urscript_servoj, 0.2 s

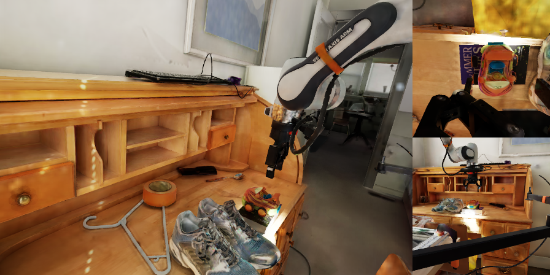R joints -22 16 -3 -121 3 139 -27, 530 -243 179, 1 1 -100, 0 100 1, 83. Camera 362 466 456, 50 -83 -26, -84 -54 10
servoj([-0.3782, 0.2821, -0.0573, -2.1101, 0.0473, 2.4209, -0.4723])
rq_move(3)

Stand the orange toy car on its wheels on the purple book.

servoj([-0.3900, 0.0900, -0.0755, -2.2766, 0.0140, 2.3852, -0.4979])
rq_move(1)
